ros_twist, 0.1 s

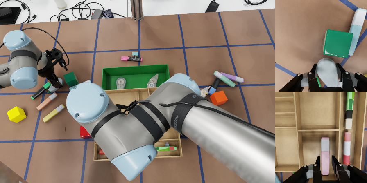R 307 80 176, 0 0 -100, -100 -3 0, 30. L 591 403 28, -1 1 -100, -83 -56 0, 49. Camera 183 -30 793, 41 4 -91, -1 -100 -5

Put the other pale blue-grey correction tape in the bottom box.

right_twist: {linear: {x: 0.114, y: -0.217, z: 0.044}, angular: {x: -0.04, y: -0.09, z: -0.29}}
right_gripper: {position: 0.030}
left_twist: {linear: {x: 0.000, y: -0.150, z: 0.192}, angular: {x: -0.02, y: 0.00, z: 0.38}}
left_gripper: {position: 0.009}
